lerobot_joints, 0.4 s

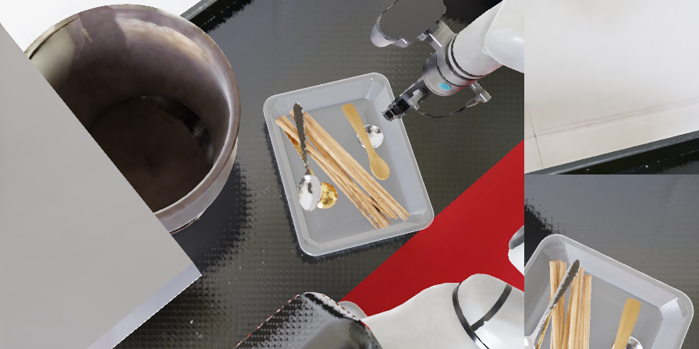R joints 0 72 -76 -118 -112 -101 196, 251 -378 121, 22 3 -98, 4 -100 -2, 38. L joints -12 -114 43 114 130 91 -152, 432 321 202, 79 -22 -57, -27 -96 -1, 66. Camera 102 14 944, 23 -19 -96, -64 -77 0
{"right_j1.pos": 0.4, "right_j2.pos": 72.0, "right_j3.pos": -75.9, "right_j4.pos": -117.9, "right_j5.pos": -111.7, "right_j6.pos": -100.9, "right_j7.pos": 196.3, "right_grip.pos": 58, "left_j1.pos": -12.5, "left_j2.pos": -114.3, "left_j3.pos": 43.4, "left_j4.pos": 114.5, "left_j5.pos": 129.9, "left_j6.pos": 90.8, "left_j7.pos": -152.4, "left_grip.pos": 100}

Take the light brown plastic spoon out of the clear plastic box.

{"right_j1.pos": 14.1, "right_j2.pos": 79.2, "right_j3.pos": -86.7, "right_j4.pos": -113.9, "right_j5.pos": -124.1, "right_j6.pos": -106.0, "right_j7.pos": 220.6, "right_grip.pos": 57, "left_j1.pos": -12.5, "left_j2.pos": -114.3, "left_j3.pos": 43.4, "left_j4.pos": 114.5, "left_j5.pos": 129.9, "left_j6.pos": 90.8, "left_j7.pos": -152.4, "left_grip.pos": 100}
